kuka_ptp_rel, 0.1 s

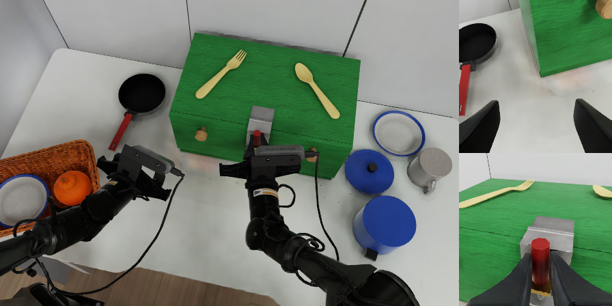R joints 50 106 -52 50 -48 -33, 410 -29 212, 95 23 -21, 23 -97 0, 15. L joints -25 76 -29 -72 -15 70, 332 197 164, 77 -14 -63, -25 -96 -10, 65. Camera 12 -48 990, 42 8 -91, 20 -98 0

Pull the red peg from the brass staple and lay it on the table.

R: GRIP(0.0)
L: PTP_REL {A1 -1.36, A2 0.44, A3 -0.59, A4 -1.67, A5 -1.32, A6 -0.07}
L: GRIP(66.3)
